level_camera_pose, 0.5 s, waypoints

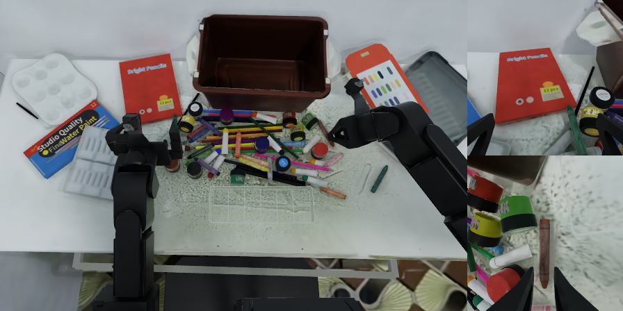R 242 704 298, -45 88 18, 85 35 40, 19. L -174 654 301, 1 38 93, 100 -2 0, 99. Camera 731, 1 94 33, 100 -1 0
R561676325455588518585535540019 L456663325501538593600498500099

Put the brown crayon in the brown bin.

R560678324455588517585536539015
